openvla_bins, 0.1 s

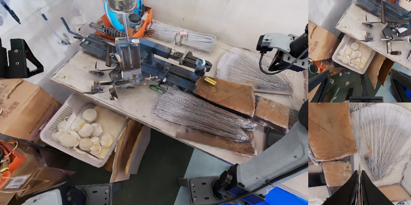R 401 -119 485, 0 30 95, 43 -86 27, 7. L -296 -71 300, -7 -2 100, 99 -8 6, 98. Camera 508, 3 -45 -89

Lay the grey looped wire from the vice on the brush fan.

135 121 144 132 129 129 0 128 128 128 128 128 128 255
